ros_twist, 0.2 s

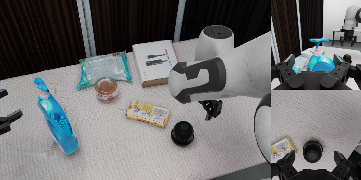R 385 -284 144, -1 0 -100, -87 -50 1, 85. L 448 259 276, 44 -90 -6, -90 -44 -1, 85. Camera -111 45 949, 61 -15 -78, -24 -97 0

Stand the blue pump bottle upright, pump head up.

right_twist: {linear: {x: 0.000, y: 0.000, z: 0.000}, angular: {x: 0.00, y: 0.00, z: 0.00}}
right_gripper: {position: 0.085}
left_twist: {linear: {x: 0.000, y: 0.000, z: 0.000}, angular: {x: 0.00, y: -0.01, z: 0.02}}
left_gripper: {position: 0.085}
